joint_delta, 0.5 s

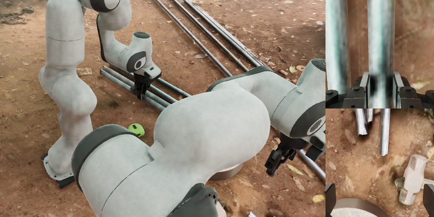R joints 1 -41 -1 -154 0 113 46, 325 -307 310, -2 2 -100, -100 1 2, 85. L joints 3 11 13 -155 1 166 49, 386 434 42, -1 5 -100, -98 -20 0, 21. Camera -254 -489 986, 47 56 -68, 77 -63 1

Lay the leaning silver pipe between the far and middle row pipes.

L500490510607494384524479
